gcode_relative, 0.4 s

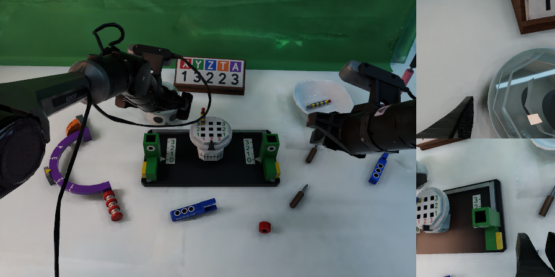R 397 -166 120, 55 28 -79, -3 -94 -35, 20. L 560 122 28, 55 -14 -82, -24 -97 0, 98. Camera 17 30 537, 67 -1 -75, 1 -100 3

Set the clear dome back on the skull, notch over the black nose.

T1 G91 G1 X0.0 Y0.0 Z0.0 A0.0 B0.0 C0.0 S21.1
T2 G91 G1 X3.3 Y-2.5 Z-5.5 A0.0 B0.0 C0.0 S98.7
